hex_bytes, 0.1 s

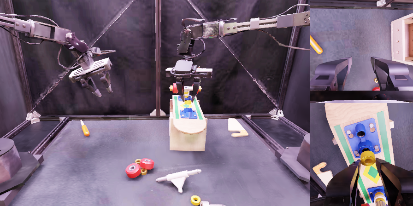R 116 224 661, 3 100 -5, -95 4 31, 22. L -186 212 705, 37 87 33, 93 -35 -12, 36. Camera 409, 0 34 94, 100 0 0

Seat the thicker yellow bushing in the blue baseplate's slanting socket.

8008008007F9805801FFF800800800800800800663
